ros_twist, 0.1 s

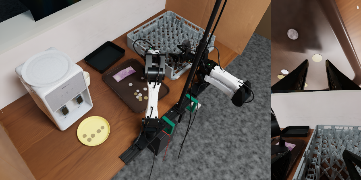R 242 -233 188, 99 11 -8, 11 -99 -2, 93. L 263 -38 37, 1 -2 -100, -63 -78 1, 32. Camera -302 672 1134, 42 -42 -80, -70 -71 1

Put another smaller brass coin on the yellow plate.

right_twist: {linear: {x: 0.000, y: 0.000, z: 0.000}, angular: {x: 0.00, y: 0.00, z: 0.00}}
right_gripper: {position: 0.093}
left_twist: {linear: {x: -0.011, y: 0.015, z: -0.039}, angular: {x: 0.04, y: 0.04, z: -0.02}}
left_gripper: {position: 0.031}
